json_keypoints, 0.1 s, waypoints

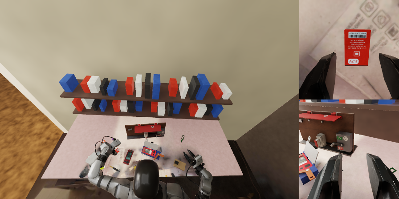R 237 -265 182, 84 54 -7, 54 -84 -1, 29. L 266 293 25, 16 -17 -97, -70 -71 1, 53. Camera -69 12 1021, 70 1 -72, 4 -100 3
{"right": {"points": [135.8, -329.3, 190.2, 223.4, -243.9, 182.5, 250.0, -285.6, 181.9]}, "left": {"points": [247.0, 313.2, 141.2, 240.8, 266.8, 24.9, 292.2, 318.5, 24.4]}}

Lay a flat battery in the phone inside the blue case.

{"right": {"points": [136.4, -329.6, 190.5, 223.8, -243.9, 183.0, 251.0, -286.7, 182.3]}, "left": {"points": [248.8, 310.3, 128.9, 243.0, 263.7, 12.7, 294.1, 315.0, 12.2]}}
